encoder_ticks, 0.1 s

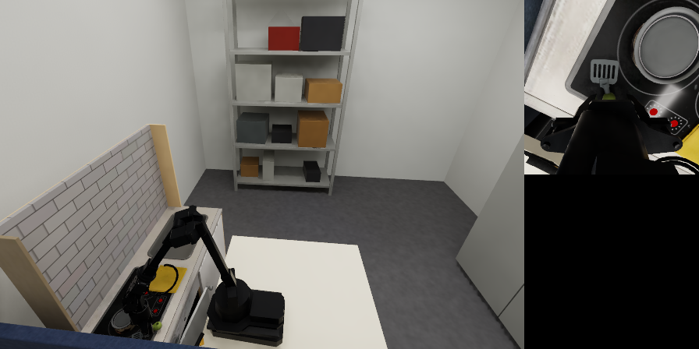R joints 17 14 40 2 36 -17, 245 77 27, 0 0 -100, 54 -84 0, 35. Camera -149 466 806, 11 -86 -50, -99 -13 0
2246,2205,2500,2067,2452,1856,35

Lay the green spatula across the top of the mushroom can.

2244,2225,2498,2071,2441,1853,36
